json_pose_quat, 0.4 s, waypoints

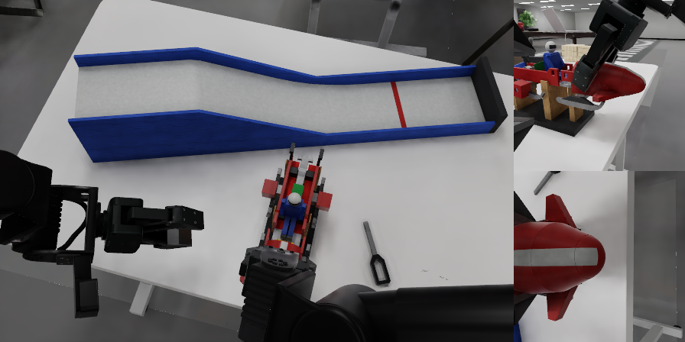R 372 46 103, 51 6 -86, -10 100 1, 59. L 366 185 131, 38 -86 -35, -17 30 -94, 61. Camera 151 7 853, 42 15 -90, 33 -94 0
{"right": {"position": [0.372, 0.046, 0.103], "rotation": [0.264, -0.046, 0.963, 0.016], "gripper": 0.059}, "left": {"position": [0.366, 0.185, 0.131], "rotation": [0.110, -0.182, 0.800, -0.561], "gripper": 0.061}}

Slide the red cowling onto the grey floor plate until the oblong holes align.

{"right": {"position": [0.383, 0.048, 0.103], "rotation": [0.264, -0.045, 0.963, 0.017], "gripper": 0.018}, "left": {"rotation": [0.109, -0.183, 0.800, -0.561]}}
